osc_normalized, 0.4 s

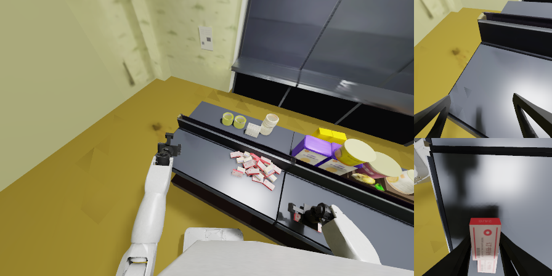R 228 -462 38, -2 0 -100, 91 -42 -1, 38. L 605 294 178, 79 7 -61, -1 -99 -14, 89. Base. Camera 158 60 896, 58 1 -82, 2 -100 0

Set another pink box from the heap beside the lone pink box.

[0.005, -0.026, -0.098, -0.008, 0.000, 0.002, 0.21, 0.000, 0.000, 0.000, 0.000, 0.000, 0.000, -0.97, 0.000, 0.000, 0.000]
